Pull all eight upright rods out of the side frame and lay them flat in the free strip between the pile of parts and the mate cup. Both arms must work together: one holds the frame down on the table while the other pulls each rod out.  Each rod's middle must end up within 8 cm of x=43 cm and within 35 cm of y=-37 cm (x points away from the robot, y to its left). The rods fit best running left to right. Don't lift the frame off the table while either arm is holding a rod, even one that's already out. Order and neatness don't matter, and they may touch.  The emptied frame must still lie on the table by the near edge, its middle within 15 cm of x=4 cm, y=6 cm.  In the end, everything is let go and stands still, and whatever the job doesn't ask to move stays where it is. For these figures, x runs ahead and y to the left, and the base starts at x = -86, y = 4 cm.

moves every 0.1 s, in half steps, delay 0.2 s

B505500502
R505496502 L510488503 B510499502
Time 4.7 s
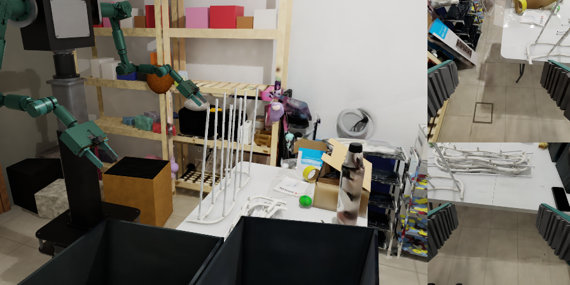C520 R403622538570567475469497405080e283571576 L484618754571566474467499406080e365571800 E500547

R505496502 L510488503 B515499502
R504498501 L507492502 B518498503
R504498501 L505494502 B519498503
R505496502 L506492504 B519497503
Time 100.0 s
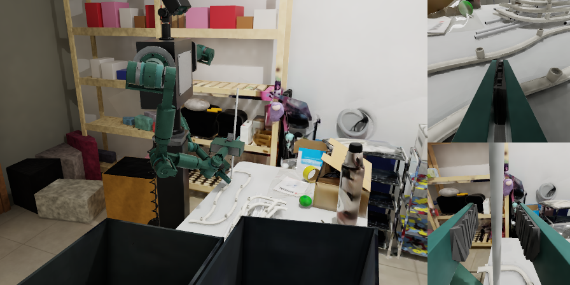C520 R528641664532497595595506468038e446625558 L522696643561536429424500434000e441618732 E485558

L495512504
L493510505
L493510505
L495510504
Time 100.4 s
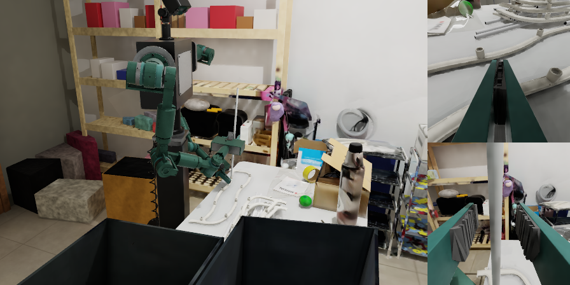C520 R528640665532496595595506468038e446625559 L522696643561535429424500434000e442618732 E485558

L495510502
R500502500500500500484 L493512503
R500500500500500500484 L493512505
R498500501500500500469 L495510504
R498502501500500500475 L495510502
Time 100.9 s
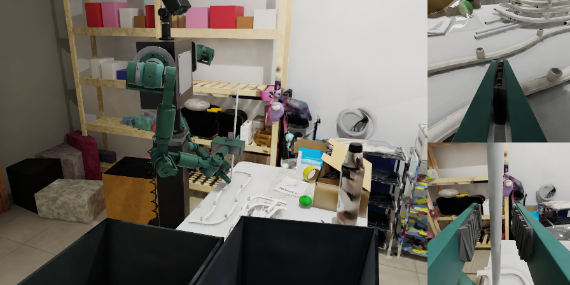C520 R528640665532496595595506468028e446625559 L522696643561535429424500434000e441618732 E485558

R500502500500500500485 L493512503
R500500500500500500491 L493512505
R500500500500500500491 L495510504
R499500498500500500491 L495510504
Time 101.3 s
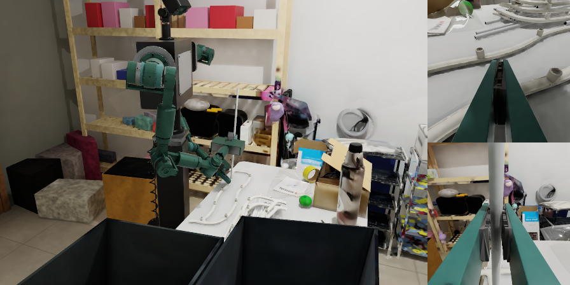C520 R528640665532496595595505468010e446625559 L522696643561535429424500434000e442618732 E485558

R501488497 L493510505
R502476499 L495510502
R502462499e509508470 L495512502
R501452497e512510462 L493512505
R503430497 L495510504
R502420495 L495510504
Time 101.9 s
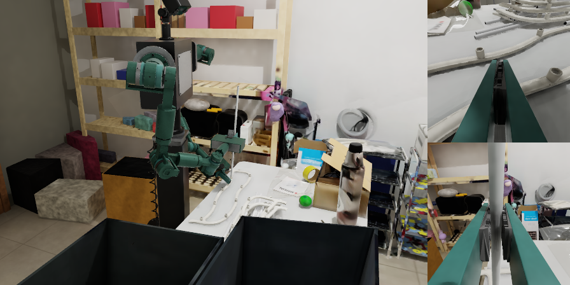C520 R529638664532498595594506468010e446626555 L522696642561535429424500434000e442618732 E485558

R502434495 L493510505
R501452497 L495510502
R502476499 L495512502
R502494499 L493512505
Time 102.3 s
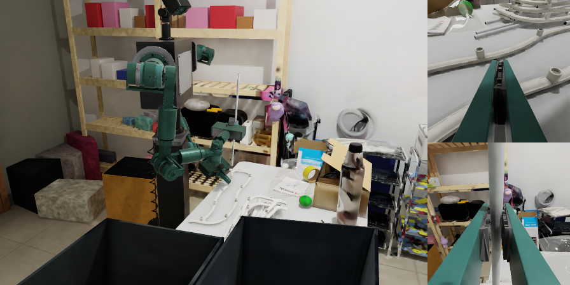C520 R529620664532497595595506468010e450627549 L522696642561536429424500434000e441618732 E485558

L493510505
L495510504
L495510504
L495510502
L495510504
L495510504
R507498477 L493512505
R516496451 L493510505
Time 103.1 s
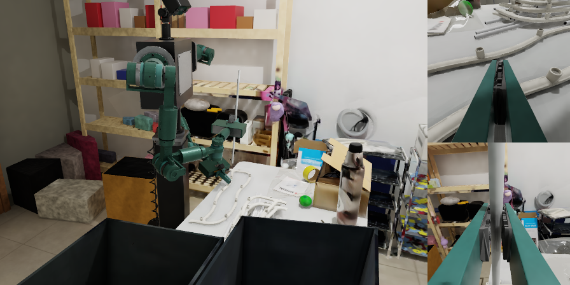C520 R529618664532496595595506468010e451627547 L522696642561536429424500434000e441618732 E485558

R530494415 L495510504
R539492386497500499491 L495512502
R545494370494500501491 L495510504
R545494369492500501491 L495510504
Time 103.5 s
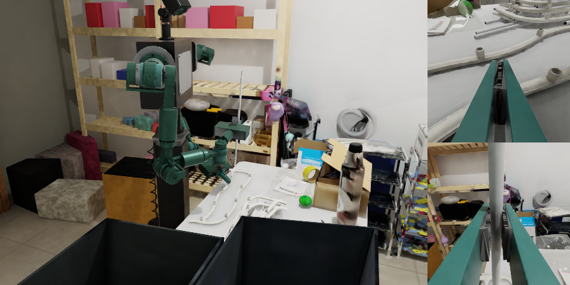C520 R533617650532497595595506468010e453628538 L522696642561536429424500434000e441618732 E485558

R544498367487500501491 L493510503
R542504368484500503491e528478400 L493510503
R541510366476500504491e531468397 L495512504
R539514367469502505491 L495512504
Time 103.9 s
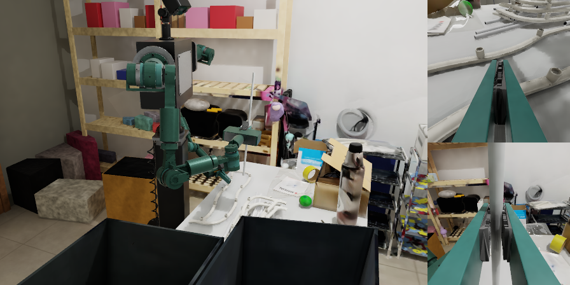C520 R542616626532503595595505468010e459626519 L522696642561536429424500434000e442618732 E485558

R539520367465502505491 L493510505
R537526366459500507491 L495510504
R536534364458500508491 L495510502
R535540366458500508491 L495510504
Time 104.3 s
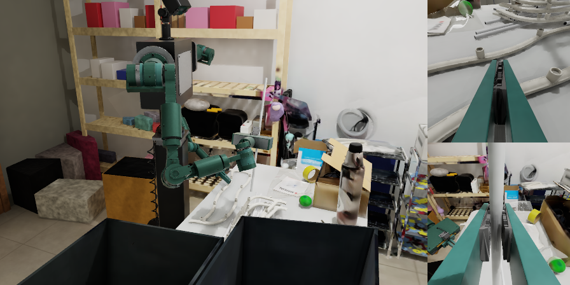C520 R551620595532527591594503466010e468615494 L522696642561535429424500434000e442618732 E485558

R531548368456500509491 L495510504
R530552371456500509491 L493510503
R527560374456502509491e527450466 L493510505
R524564376456502509491e525460478 L495512504
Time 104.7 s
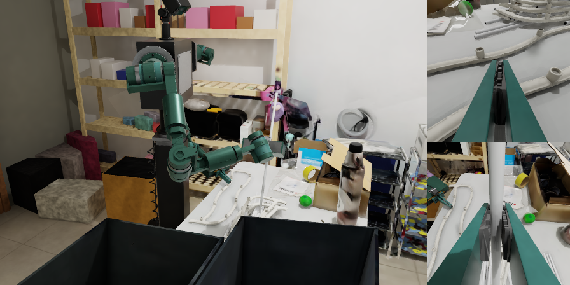C520 R557628570529553580594499467010e475602477 L522696642561536429424500435000e442618732 E485558

R521572379456500509491 L495512502
R520574382456500509491 L495510504
R518580387458500510491 L495510504
R518582389460500509491 L493510503
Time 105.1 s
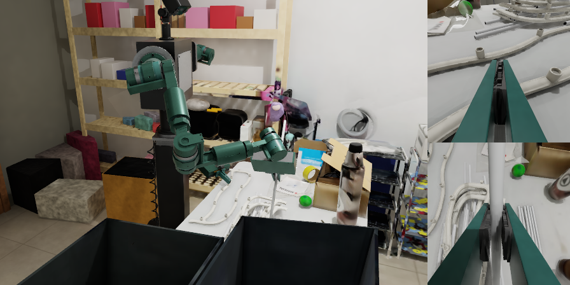C520 R562644541524580555594494468010e481592472 L522696642561535429424500435000e442618732 E485558

R516588392462502508491 L493510503
R513590396462502508491 L495510504
R509592397462500508491 L495510504
R513592400464500507491 L493512503
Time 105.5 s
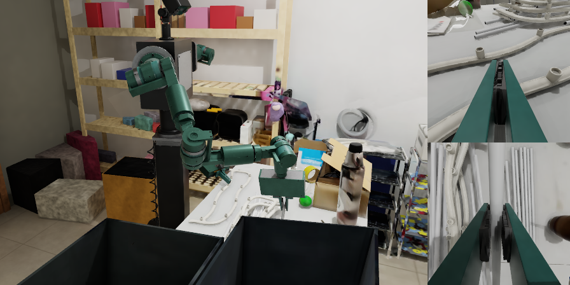C520 R566662516519594528595490469010e486590473 L522696642561536429424500435000e442618732 E485558

R513592420470500507491 L495512502
R514590439476500506491 L495510504
R513584461486500504491 L495510504
R513576479492500501491 L495510502
